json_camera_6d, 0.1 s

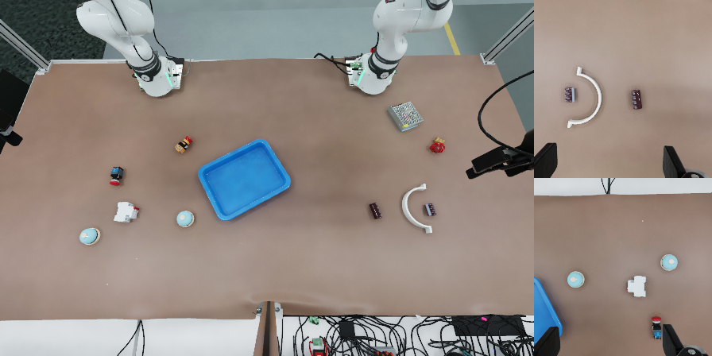R -527 -67 448, 3 52 85, -100 3 1, 88. L 498 -9 519, -2 40 91, -100 6 -5, 88. Camera 938, -2 -34 -94
{"right": {"position": [-0.527, -0.067, 0.448], "rotation": [0.020, 0.851, -0.525, -0.999, 0.032, 0.015], "gripper": 0.088}, "left": {"position": [0.498, -0.009, 0.519], "rotation": [0.071, 0.913, -0.402, -0.997, 0.057, -0.047], "gripper": 0.088}}

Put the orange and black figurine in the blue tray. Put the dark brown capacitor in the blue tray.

{"right": {"position": [-0.522, -0.073, 0.460], "rotation": [0.010, 0.852, -0.524, -1.000, 0.023, 0.018], "gripper": 0.074}, "left": {"position": [0.496, -0.006, 0.528], "rotation": [0.071, 0.913, -0.402, -0.997, 0.057, -0.047], "gripper": 0.066}}
